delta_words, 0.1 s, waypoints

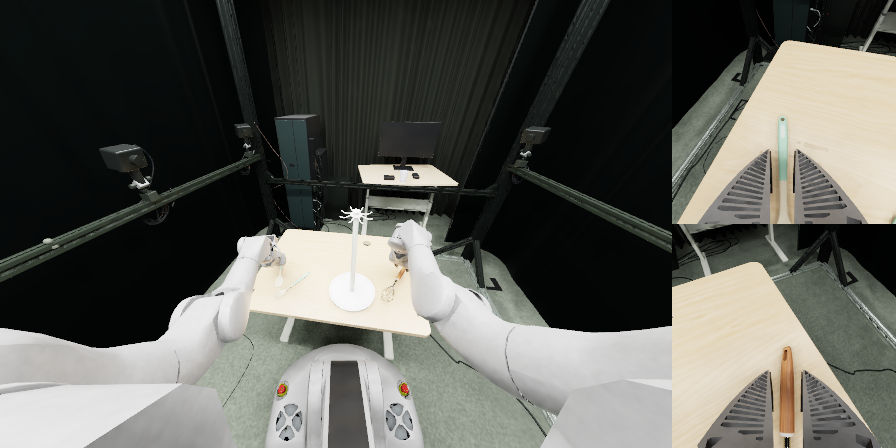R 322 683 658, 29 87 41, 81 0 -58, 38. L -295 695 706, -9 79 61, 99 0 15, 29. Base. Camera 732, 0 54 84, 100 1 0

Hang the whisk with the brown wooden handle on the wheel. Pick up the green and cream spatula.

R right 2 down 4 tipaway 0 open 1 L tipaway 0 open 1 B499500499
